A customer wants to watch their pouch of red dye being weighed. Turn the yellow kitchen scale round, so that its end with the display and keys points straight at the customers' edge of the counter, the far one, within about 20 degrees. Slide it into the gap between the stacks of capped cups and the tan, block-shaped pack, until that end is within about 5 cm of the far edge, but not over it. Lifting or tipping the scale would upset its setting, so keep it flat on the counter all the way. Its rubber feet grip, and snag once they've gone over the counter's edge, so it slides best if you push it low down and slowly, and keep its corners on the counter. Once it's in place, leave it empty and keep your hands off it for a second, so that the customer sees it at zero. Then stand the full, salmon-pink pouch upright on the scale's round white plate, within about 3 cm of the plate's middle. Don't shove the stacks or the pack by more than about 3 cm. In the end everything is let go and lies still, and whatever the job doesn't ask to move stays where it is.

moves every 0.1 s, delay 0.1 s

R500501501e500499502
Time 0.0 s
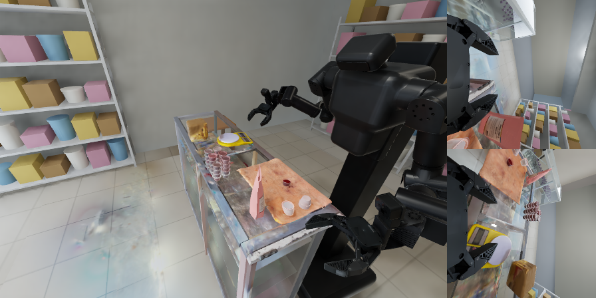C532 R545620519437557447436501577103e662599521 L554622320404527497497499600104e682613376

R499504504503497499500e498496510
R497510510506494498500e495491520
R496515514508492497500e492486529
R496519518510490495500e490481536
R496522521513487494500e485476541
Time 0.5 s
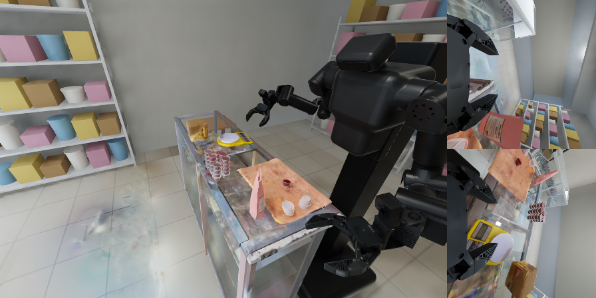C532 R543624523443563448430496571103e659595529 L554622320404527497497499600104e682613376

R496525525515485494500e480470544
R497527528516483492500e475465545
R497527531517482491500e468461544
R497525533517481490500e462458541
R497525535518480489500e457456536
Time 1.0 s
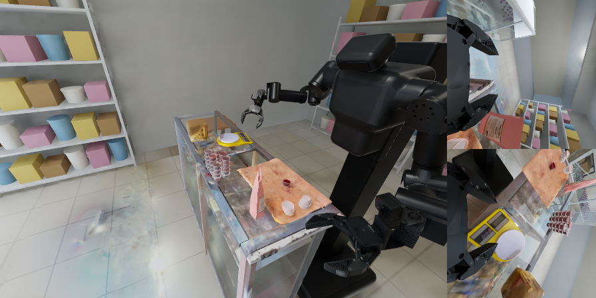C532 R540636537466582454411488545103e646579550 L554622320404527497497499600104e682613376

R497522536518479489500e452455529
R497518535518479489500e449456522
R496515535518480489500e447459514
R494511532517480489500e446464506
R493507530516481489500e447469500
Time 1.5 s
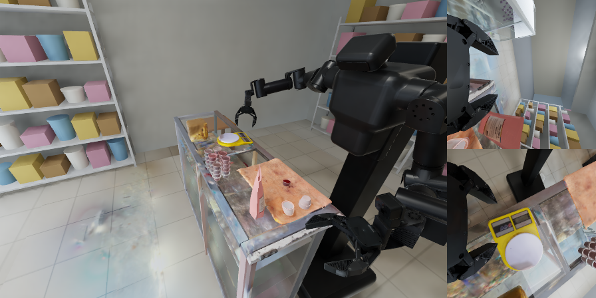C532 R537644554495597476400497506103e622558562 L554622320404527497497499600104e682613376

R492504526514482490500e450473495
R491502522513484491500e455478491
R491500518511486493500e462483490
R492499513509489494500e470488490
R494499509507492495500e478492491
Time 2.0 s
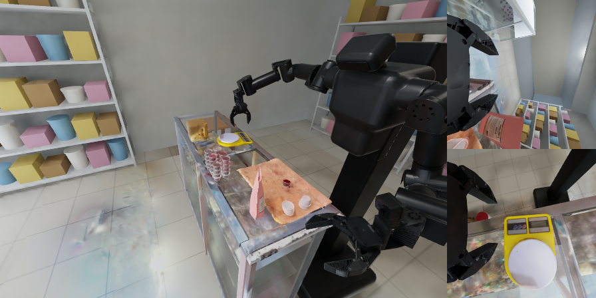C532 R532645564513599499403513478103e600546560 L554622320404527497497499600104e682613376

R497500505504495497500e487496494
R500500503e495499498
R501500502
hold
hold
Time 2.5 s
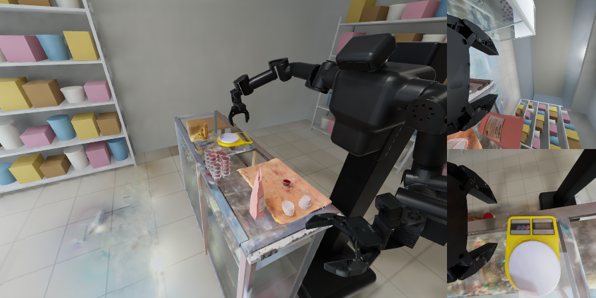C532 R530644566516599505405517473103e595544558 L554622320404527497497499600104e682613376

hold
R501502501499500504460
R501504502498500507460
R501503500497500507460
R499502499497499508460
R499502499497499509460
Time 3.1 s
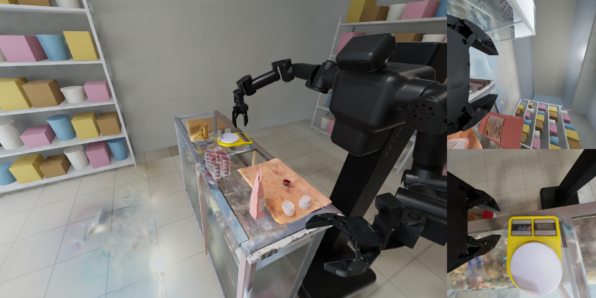C532 R531646568508600503404509473061e601546560 L554622320404527497497499600104e682613376

R500502499497500507460
R499502498498500504460
R498503498499500501471
R499504498500499500485
R500504499
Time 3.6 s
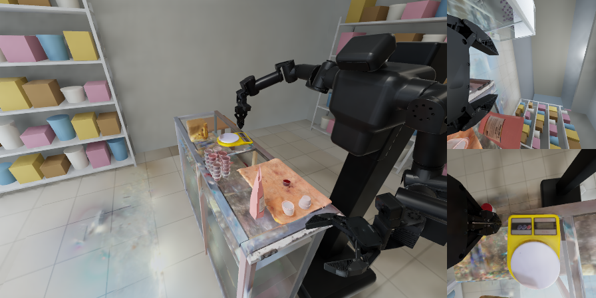C532 R531647567500600500404500472000e606547562 L554622320404527497497499600104e682613376

R501505499
R500505499
R500505500
R500505500
R501505500
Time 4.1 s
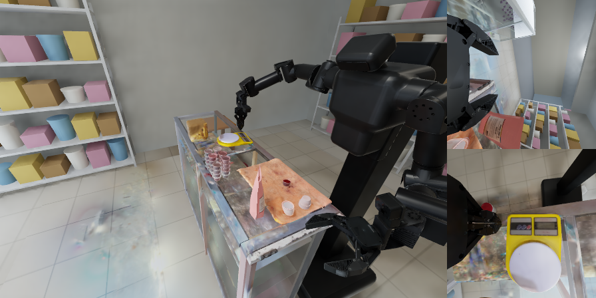C532 R531650567500600500404500472000e605547561 L554622320404527497497499600104e682613376

R501505500
R501505500
R500505499
R500505500
R500505500
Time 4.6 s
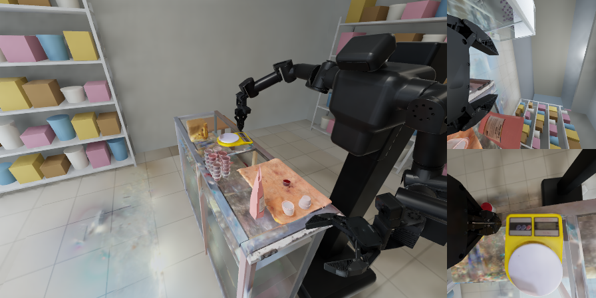C532 R531652567500600500404500471000e603547561 L554622320404527497497499600104e682613376

R501505500
R501505500
R500505500
R500504500
R501503500
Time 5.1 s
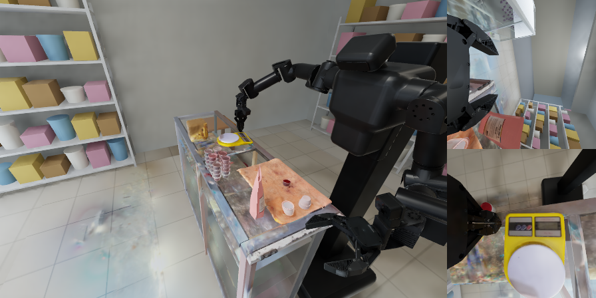C532 R531654567500600500404500472000e602547560 L554622320404527497497499600104e682613376

R501504500
R500504499
R500504499
R500504500
R501504500
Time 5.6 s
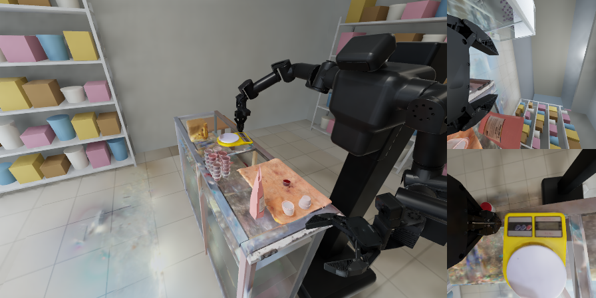C532 R531656567500600500404500472000e601546560 L554622320404527497497499600104e682613376

R501504500
R500505499
R500504500
R501504500
R500500500
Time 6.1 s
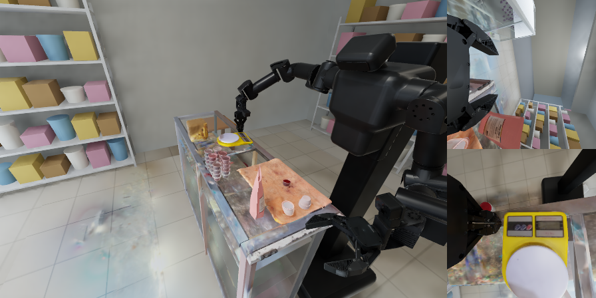C532 R530657567500600500404500472000e599546560 L554622320404527497497499600104e682613376

hold
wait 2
R500499500
R500497500
R500497499
R498498499
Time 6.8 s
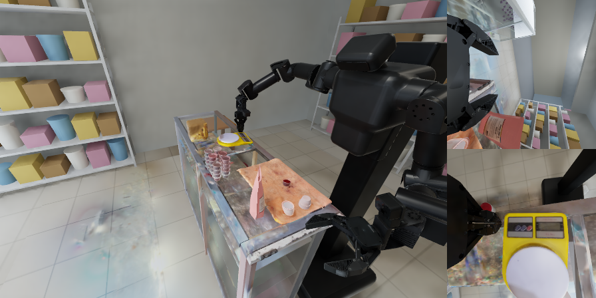C532 R531657568501600501404501472000e600546560 L554622320404527497497499600104e682613376

R498499499
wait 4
R501499494
R504499489499501501500
R507500487499503501500
R508501488500505500500
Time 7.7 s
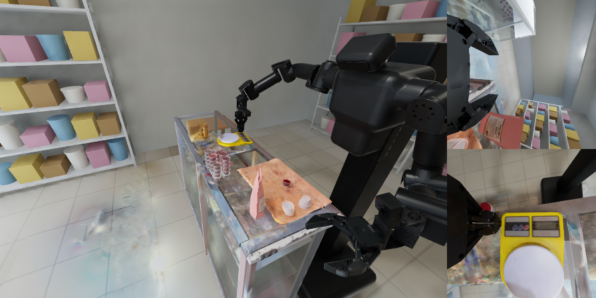C532 R532656565500600500404500473000e602547561 L554622320404527497497499600104e682613376

R508500486499506500500
R508500485499506500500
R508500486499506500500
R508500484499505500500
R507500485499506500500
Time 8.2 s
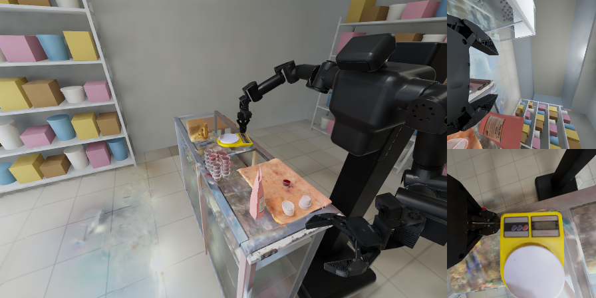C532 R535656560500600501401500485000e609548562 L554622320404527497497499600104e682613376

R507500485499506500500
R507500485499506500500
R507500484499506500500
R507500484499506500500
R507500484499506500500
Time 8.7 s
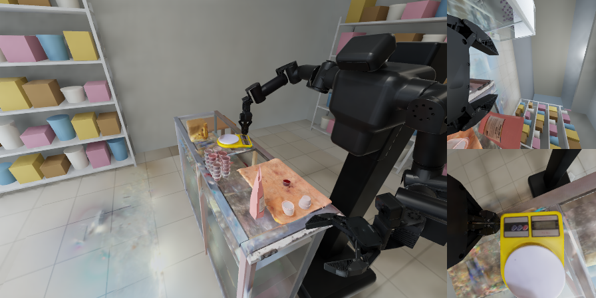C532 R539656553500600500400500498000e613549563 L554622320404527497497499600104e682613376

R506500484499506500500
R505500484499505500500
R505500484500505500500
R506500484500506500500
R506500483499506500500
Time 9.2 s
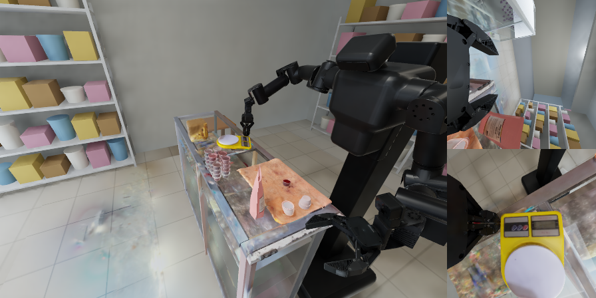C532 R541656548499600501400499509000e614550563 L554622320404527497497499600104e682613376

R505501484499506500500
R504501484499506500500
R504501483499505499500
R504500483499505499500
R503500483499505500500
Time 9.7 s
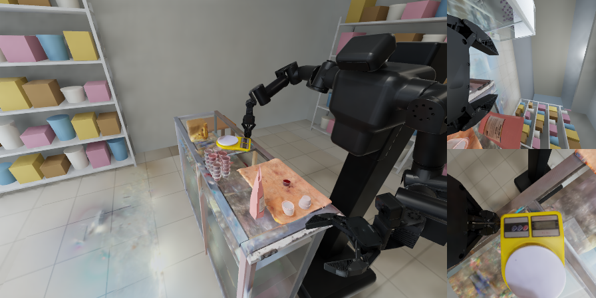C532 R543656541500600500402500521000e613550563 L554622320404527497497499600104e682613376

R502500484500506500500
R502500483500506500500
R502499483499505500500
R501499484499505500500
R500500484500506500500
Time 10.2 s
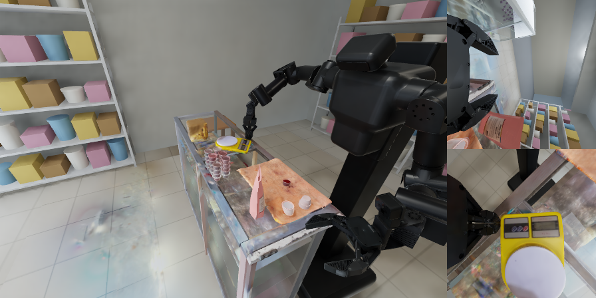C532 R544656534500600500406500535000e609550562 L554622320404527497497499600104e682613376

R500500483500505500500
R499499484500505500500
R499499484500505500500
R498498485500505501500
R497498485500505501500
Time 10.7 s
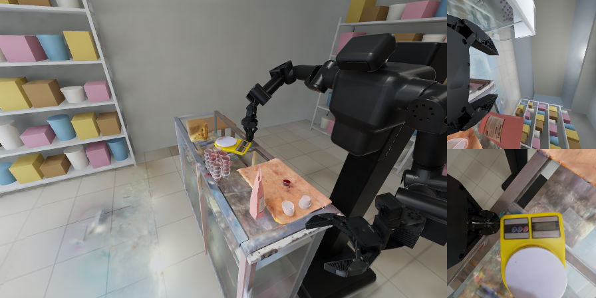C532 R544657527500600500411500545000e602548560 L554622320404527497497499600104e682613376

R497499485499506500500
R496499488500506500500
R495499489501506501500
R495499488500506501500
R495499489500506500500
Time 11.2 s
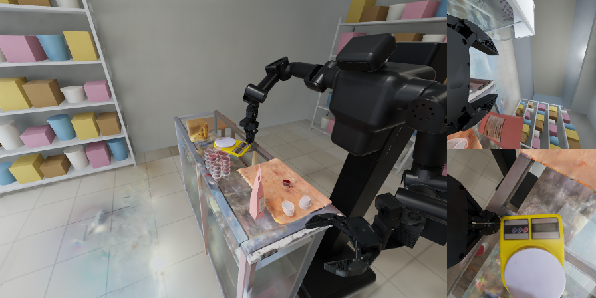C532 R544656520500600499416500555000e593543557 L554622320404527497497499600104e682613376

R495500489501506500500
R494500488501506501500
R494500489500506501500
R494500488500506500500
R494500488500506500500
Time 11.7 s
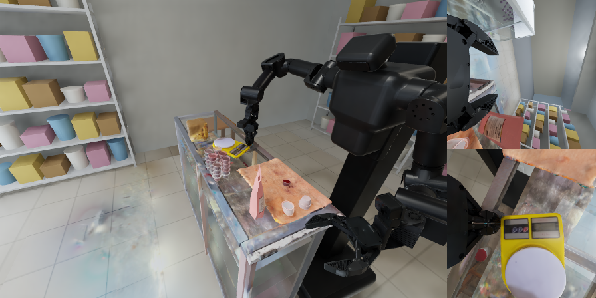C532 R542656513501600500425501566000e586538553 L554622320404527497497499600104e682613376

R497494498
R501488509
R496472514499500501540
R488459515499500501540
R475453517499501502540
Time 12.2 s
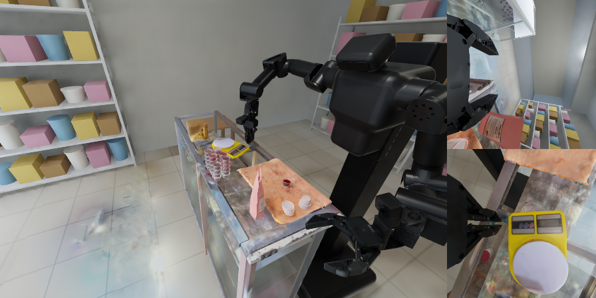C532 R541647518501600501426501567026e589538555 L554622320404527497497499600104e682613376

R470453521499500502540
R480472513499500502540
R493491502499501501540
R501500499500501499539
R501501500500500500527
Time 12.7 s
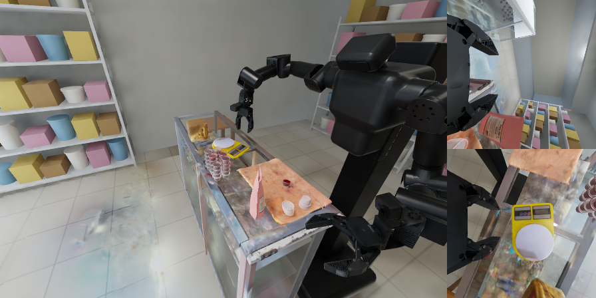C532 R533634523500600500426500568082e592539557 L554622320404527497497499600104e682613376

R500501501500500500515
R502501499500500500505
hold
hold
hold
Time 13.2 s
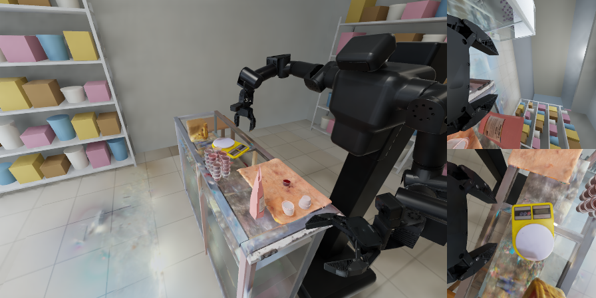C532 R533635523499600500426500568104e592539556 L554622320404527497497499600104e682613376

R494500500501493500500
R488501500502486500500
R492501498502488500500
R493502499502489500500
R488501499502486501500
R491501499502488501500
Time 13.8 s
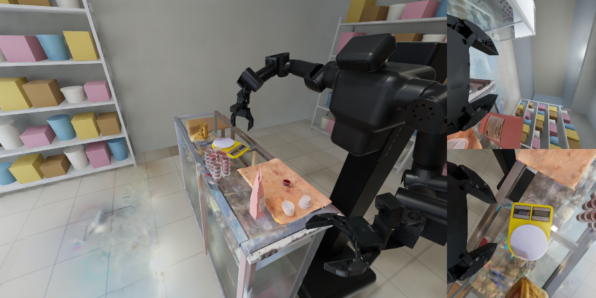C532 R527635524498600503413496549104e590537555 L554622320404527497497499600104e682613376

R491501499502488500500
R487501499502485500500
R489501501502489501500
R490501501502489501500
R487500500503486501500
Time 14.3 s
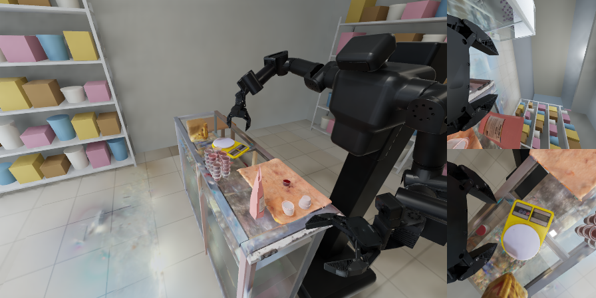C532 R522635523496600506405495530104e588535554 L554622320404527497497499600104e682613376

R489500501503489501500
R489501501502489500500
R488501501502486500500
R490501502502489501500
R490501501502489501500
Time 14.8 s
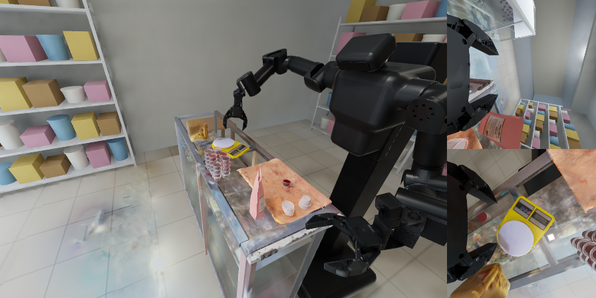C532 R516635522493599508400492506104e586532552 L554622320404527497497499600104e682613376

R486500501503486501500e492491493
R489500502503489500500e493491494
R488501502503489501500
R486501500502486501500
R489500501502489501500
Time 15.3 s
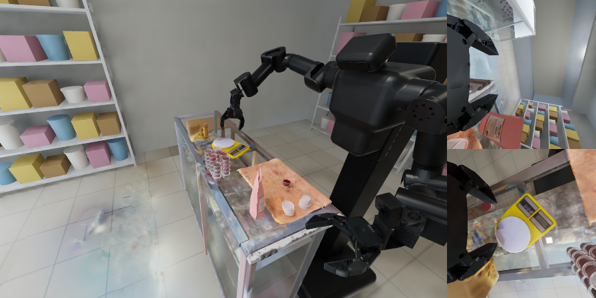C532 R510635522489599510402491483104e583529550 L554622320404527497497499600104e682613376

R489502503502489500500
R488504501503486500500
R488503503503489501500
R489504501502489501500
R487505500502487501500
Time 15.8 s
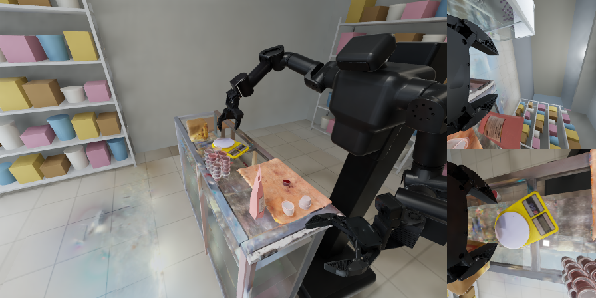C532 R504636522486598511408491461104e579527547 L554622320404527497497499600104e682613376

R488504500502488501500
R488505501502488501500
R486506501502487501500
R488505501502489501500
R488504501503488501500
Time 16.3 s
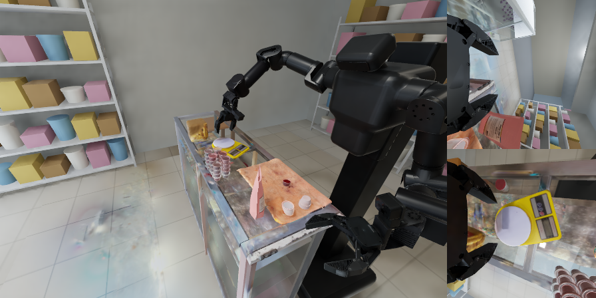C532 R498639522481598511421492439104e574527542 L554622320404527497497499600104e682613376

R487505500503486501500
R488505500502489500500
R488505500502489500500
R486505500502487501500
R488505500502488501500
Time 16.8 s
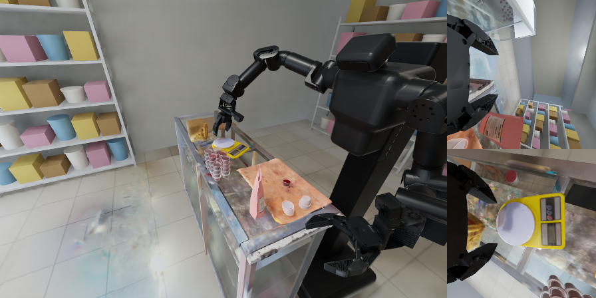C532 R492641521478597510436494424104e570527537 L554622320404527497497499600104e682613376

R489505501502489501500
R490504500502490501500
R490504500502491500500
R492504499501492500500
R492503500501492501500
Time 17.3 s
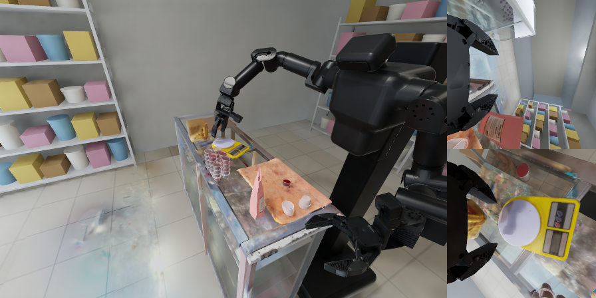C532 R487643521475597509451496413104e565528531 L554622320404527497497499600104e682613376

R493503500501493501500
R493502500501494500500
R494502499501494500500
R494502499501494501500
R495502499501495500500
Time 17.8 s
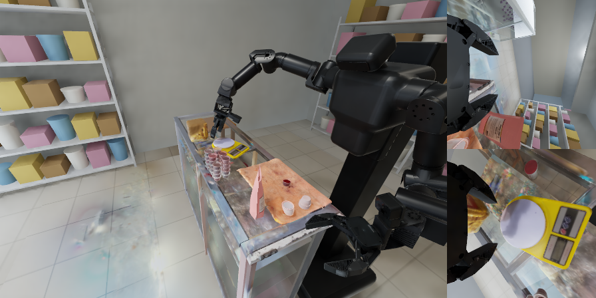C532 R484644521473596508463497407104e563530527 L554622320404527497497499600104e682613376

R496501500501497500500
R495501500501497501500
R496502499500496500500
R496502499500495500500
R495501500501495501500
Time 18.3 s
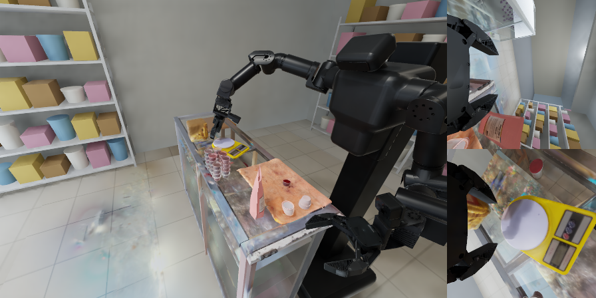C532 R482645521472596507471498404104e561531524 L554622320404527497497499600104e682613376

R496501499501496500500
R496502499500496500500
R495502500501496500500
R496502501501496500500
R496501499500496501500
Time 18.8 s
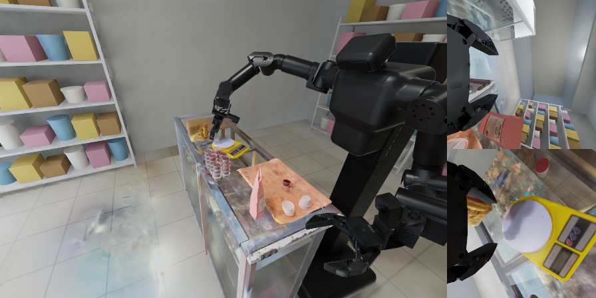C532 R479646521472596506478500402104e559532522 L554622320404527497497499600104e682613376

R498501500
hold
hold
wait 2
R498506499
R496511498
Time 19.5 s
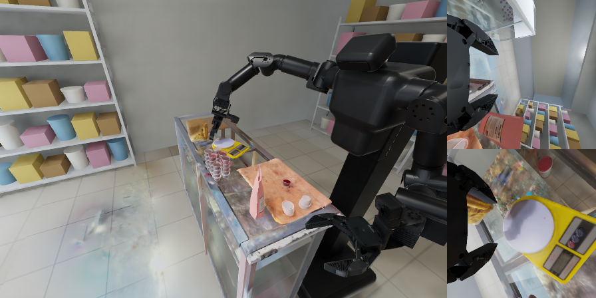C532 R479647521471595505480499402104e559534521 L554622320404527497497499600104e682613376

R496515497
R496515497
R497515497
R497515497
R499509498
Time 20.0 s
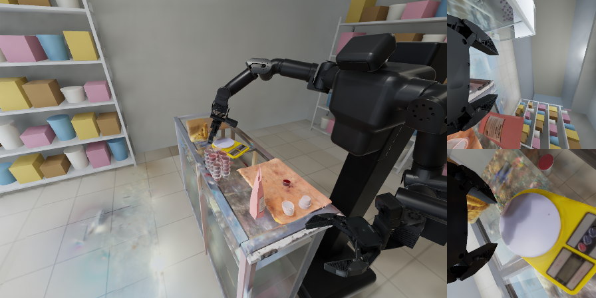C532 R476654520470595505480499402104e557540516 L554622320404527497497499600104e682613376

R499510498
R497512497
R497515496
R499511498
R502509499500500498500
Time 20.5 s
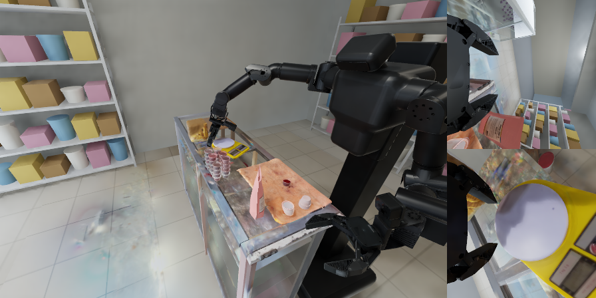C532 R475659519471595505480499402104e555546512 L554622320404527497497499600104e682613376

R505508498
R509506499500501497500
R515505500499501495500
R509502501499501497500
R508501502499503498500
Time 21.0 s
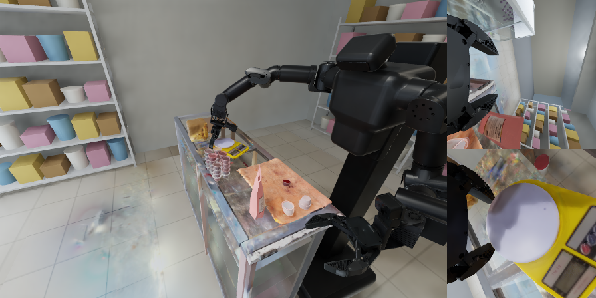C532 R479662518476597505479500402104e555549511 L554622320404527497497499600104e682613376

R513501504499504496500
R516501504499505495500
R511502503499503497500
R511502503499503497500
R516502503499504495500
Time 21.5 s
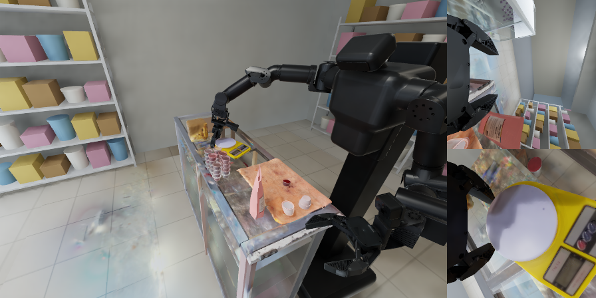C532 R483661520480598505473500404104e556548513 L554622320404527497497499600104e682613376

R519502503498505494500
R513502503499503496500
R512503503499503497500
R516503504499504496500
R520503504498505495500
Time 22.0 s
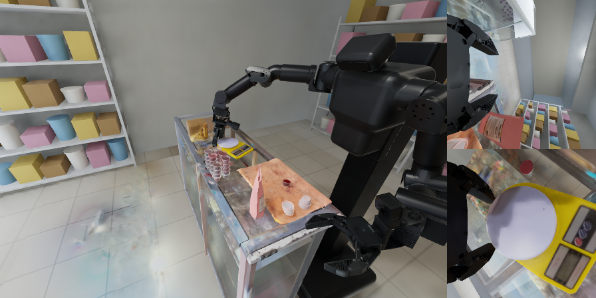C532 R488662521486599504466500406104e556548515 L554622320404527497497499600104e682613376

R514502502499503496500
R514501501499503496500
R516502501498504495500
R519502501497505495500
R513502502499503497500
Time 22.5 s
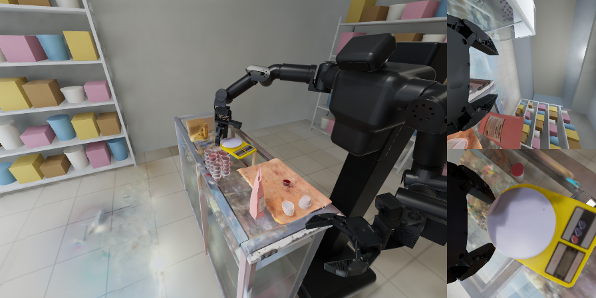C532 R495662523493600503459500409104e558547518 L554622320404527497497499600104e682613376

R513501501499503497500
R515501501498504496500
R518502502498505496500
R513502501499503497500
R514501500499503498500
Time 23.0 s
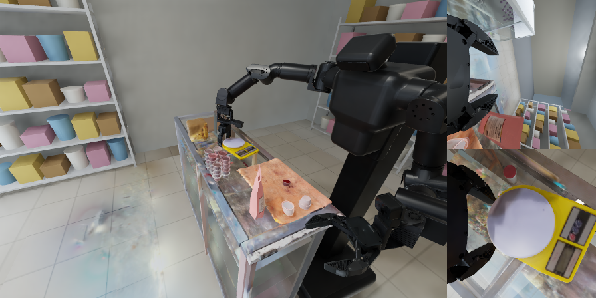C532 R500662524497600501453499412104e559545522 L554622320404527497497499600104e682613376

R517501501499504498500
R520501500499505498500
R514501499499503498500
R504495501
R494488505
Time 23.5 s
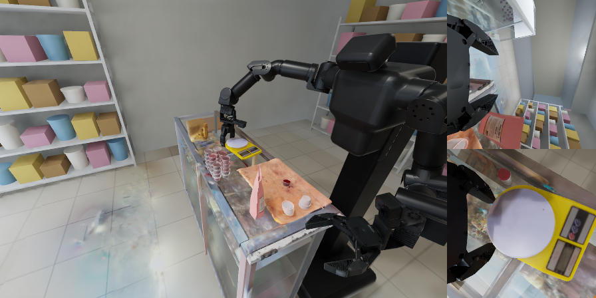C532 R506662524500600500448500415104e562541528 L554622320404527497497499600104e682613376

R490470507
R492454504e510477516
R502445496499501502460e522465530
R513445487498501502460
R510465486498500501460
